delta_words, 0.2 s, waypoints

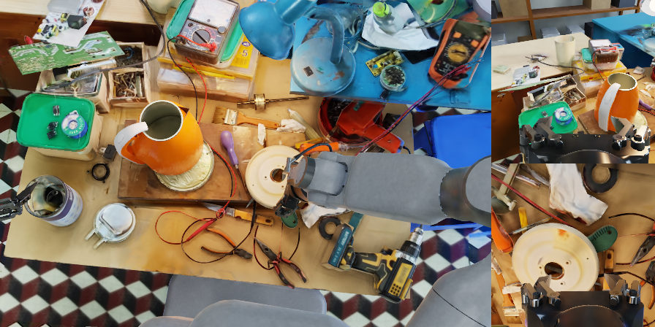R 79 1205 279, -25 96 16, -28 9 -96, 81. L -431 968 260, 39 56 73, 88 0 -48, 88. Camera 1302, 0 96 27, 100 0 0

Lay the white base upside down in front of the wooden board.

R left 1 up 2 near 4 ccw 2 open 1
